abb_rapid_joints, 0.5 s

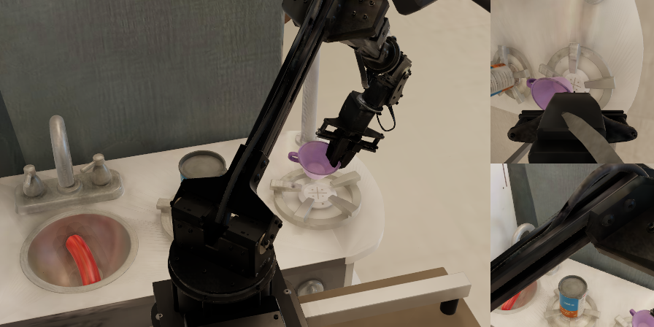R joints -45 56 -17 19 72 -53, 304 -231 74, -1 43 -90, -2 -90 -43, 6. Camera -502 96 769, 75 -18 -63, -23 -97 0
MoveAbsJ [-44.6,56.4,-16.9,19.0,71.6,-53.2], vmax, fine, tool0;
g_MoveTo 5.9;

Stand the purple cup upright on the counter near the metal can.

MoveAbsJ [-37.1,53.5,-11.6,24.8,65.5,-43.9], vmax, fine, tool0;
g_MoveTo 0.0;
